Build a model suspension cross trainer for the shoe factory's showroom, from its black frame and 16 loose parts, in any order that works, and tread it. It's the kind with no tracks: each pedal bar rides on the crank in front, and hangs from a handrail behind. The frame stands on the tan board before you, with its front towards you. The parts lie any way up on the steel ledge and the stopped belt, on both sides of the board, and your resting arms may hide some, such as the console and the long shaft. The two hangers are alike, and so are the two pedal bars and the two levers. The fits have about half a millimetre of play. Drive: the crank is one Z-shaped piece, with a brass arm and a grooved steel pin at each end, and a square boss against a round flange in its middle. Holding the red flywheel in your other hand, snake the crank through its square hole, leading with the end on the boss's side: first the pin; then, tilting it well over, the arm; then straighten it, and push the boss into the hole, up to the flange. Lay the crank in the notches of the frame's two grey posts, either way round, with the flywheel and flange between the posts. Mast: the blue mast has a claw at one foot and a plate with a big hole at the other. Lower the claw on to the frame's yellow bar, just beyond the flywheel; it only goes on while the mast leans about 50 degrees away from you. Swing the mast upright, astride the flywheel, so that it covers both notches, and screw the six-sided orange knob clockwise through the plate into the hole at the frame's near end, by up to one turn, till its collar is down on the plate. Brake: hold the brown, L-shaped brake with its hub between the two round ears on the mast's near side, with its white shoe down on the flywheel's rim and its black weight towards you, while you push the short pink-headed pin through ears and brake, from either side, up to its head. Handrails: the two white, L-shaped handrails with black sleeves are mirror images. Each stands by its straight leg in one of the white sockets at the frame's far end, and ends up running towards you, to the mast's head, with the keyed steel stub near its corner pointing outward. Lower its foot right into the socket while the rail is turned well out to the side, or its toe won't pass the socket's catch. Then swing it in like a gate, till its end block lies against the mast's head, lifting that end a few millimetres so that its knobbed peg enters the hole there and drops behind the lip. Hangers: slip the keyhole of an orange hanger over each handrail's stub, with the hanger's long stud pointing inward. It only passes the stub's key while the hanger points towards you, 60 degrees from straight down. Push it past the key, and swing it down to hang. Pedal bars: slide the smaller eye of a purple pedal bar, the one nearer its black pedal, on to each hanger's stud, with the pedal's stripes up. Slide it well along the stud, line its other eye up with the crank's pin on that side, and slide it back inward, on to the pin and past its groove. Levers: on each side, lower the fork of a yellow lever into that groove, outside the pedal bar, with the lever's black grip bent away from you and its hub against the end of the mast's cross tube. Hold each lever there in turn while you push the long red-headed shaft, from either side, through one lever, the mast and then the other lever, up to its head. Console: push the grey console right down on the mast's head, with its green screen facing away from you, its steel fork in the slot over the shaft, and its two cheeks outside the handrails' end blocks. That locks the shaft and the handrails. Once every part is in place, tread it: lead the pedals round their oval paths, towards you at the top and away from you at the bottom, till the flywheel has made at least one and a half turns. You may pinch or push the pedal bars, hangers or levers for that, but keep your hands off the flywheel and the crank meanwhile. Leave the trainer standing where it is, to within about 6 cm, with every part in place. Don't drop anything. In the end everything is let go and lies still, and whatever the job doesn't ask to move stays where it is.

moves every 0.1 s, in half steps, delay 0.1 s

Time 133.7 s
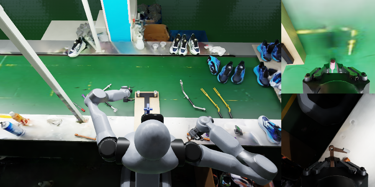C557 R593815340498600493449505586009e641713273 L464836478507574566400502509019e416713377

L500502500500500500481
L500500500500500500490
L500500500500500500490
L500500500500500500490
L500490500
L500480500
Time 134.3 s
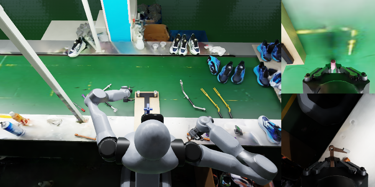C557 R593815340498600493449505586009e641713273 L464836478508574566400502509011e416713377

L500458502
L498444502
L501434504
L500432502
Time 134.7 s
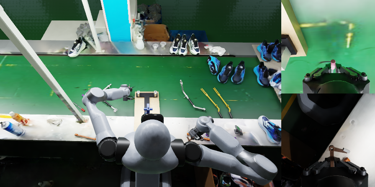C557 R593815340498600493449505586010e641713273 L464829478507575566400502509011e414708376

L502456502
L502482502
hold
hold
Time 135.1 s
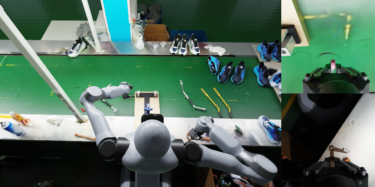C557 R593815340498600493449505586010e641713273 L464822478508574567400502509011e412703375

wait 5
R488496502495508505491 L504492471498512498490
R476494501487516510491 L511486442498524496490
R479492507485516508491 L508486436498524496490
R481492508485516508491 L514488432496526497490
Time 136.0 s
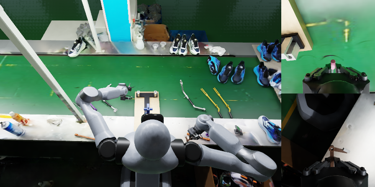C557 R589814340493599488454507588010e642713276 L465820473514575565402503517011e408701372

R481492510485518508491 L515484430497528494490
R485492508487518506491 L510486434497524494490
R483492508487516508491 L510488432496524497490
R481492506485518510491 L515484430498528496490
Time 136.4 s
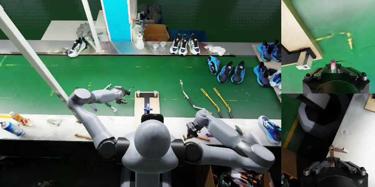C557 R582811340484596477465516592010e644712286 L467817457530576559407508537011e398695364

R485494508485518508491 L512484436497524494490
R487494508485518508491 L510488434495524495490
R485492506485518508491 L512484432497526494490
R487492506485516506491 L510486436498524496490
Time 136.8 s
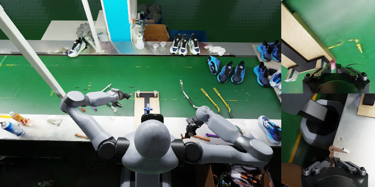C557 R578809341475592470474523594010e644711292 L470814444541575551415511552011e392692358

R486494504485516508491 L510488434498524496490
R484494504483518510491 L512484432497526494490
R488496502483518508491 L510486434495524495490
R488496503485518506491 L510486436498524496490e487482475
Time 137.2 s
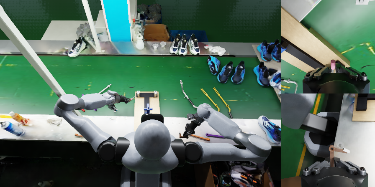C557 R573807342463585463485534593010e644710298 L472810428554574540428516568011e386689350

R486494502483518508491 L512484432498526496490
R486494502485516508491 L510486434498526496490
R488496503485518508491 L508484436498524496490
R484494502483518510491 L510484432497526494490
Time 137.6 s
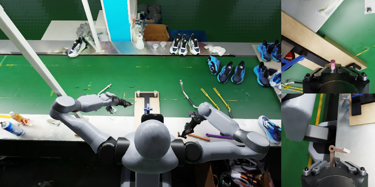C557 R569804343453578459494544590010e644710301 L474807414562573527443519580011e383686345

R488496503485518508491 L510486436497524494490
R488496503485518508491 L508486438498524496490
R484494504483518508491 L512484432498526496490
R486496504483516508491 L510484438497524494490
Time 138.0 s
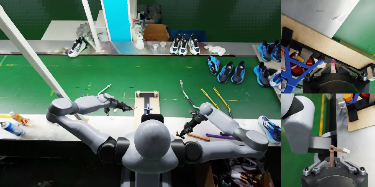C557 R564802344443569457501554584010e644710303 L476804400568572514459522589011e381685341

R486496504485516508491 L510486436495526495490
R484496502483520508491 L510484432498526496490
R484496502485518508491 L510484438498524496490
R484496502485516508491 L512484434497526494490
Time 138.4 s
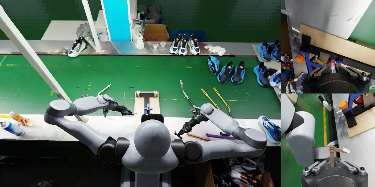C557 R560800345434561457507562578010e644710305 L477801388572570501475525594011e380684338

R480494505483518508491 L510486432497526494490
R482498504483518508491 L510486434498524496490
R480496505483518508491 L533490456498518498490
R474494503481522510491e498494514 L558492468498512498490
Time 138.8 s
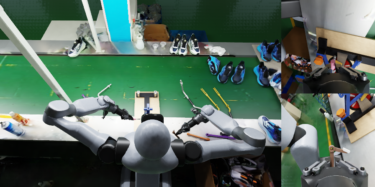C557 R555797346423550459512573568010e643710307 L480797373573567485494527596011e380683337

R482498502485516508491e498492512 L550496478498508498490
R480498503483516506491 L520502485
R465490510479522511491 L501504496
R460492505477524513491
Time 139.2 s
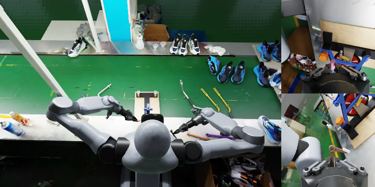C557 R549795348415539465515582556010e643710309 L487796370573566481499528596011e383682342

R458494503477524513491
R454492502475524513491
R448490503475524513491
R442492503475524513491
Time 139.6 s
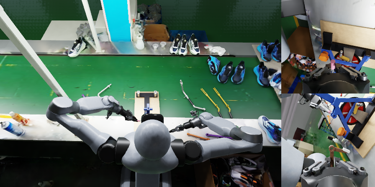C557 R540792351406525477515591538010e643711311 L487796370573566481499528596011e383682342

R438490502476524515491e495498527
R434490500476524515491e492496535
R434492502475522513491
R460494499487512508491
